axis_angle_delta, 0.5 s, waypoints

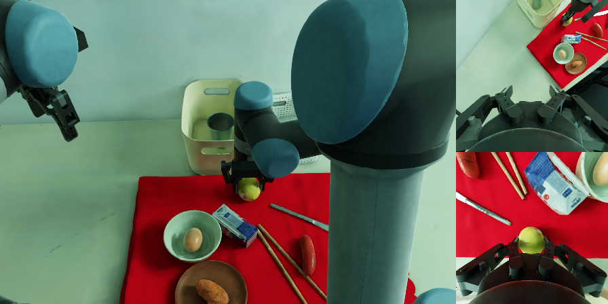R 426 -54 35, 0 0 -100, 2 100 0, 49. L 332 297 348, 3 1 -100, -67 -74 -3, 85. Camera -163 23 788, 69 -3 -73, -4 -100 0

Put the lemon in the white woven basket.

right position: -0.1 -0.1 6.6; rotation: -0.27 0.46 -0.84 0.3; gripper: 0.9
left position: 0.0 0.0 0.0
